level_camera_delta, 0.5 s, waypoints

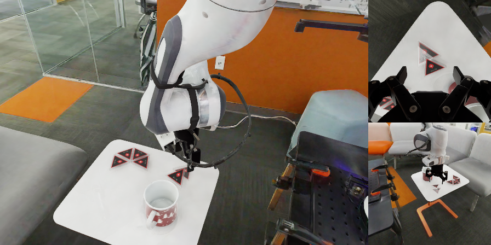R 27 562 526, -1 100 0, 41 0 -91, 88. Camera 632, 3 61 79, 100 -5 0

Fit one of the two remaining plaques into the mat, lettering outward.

R507519504500506500499
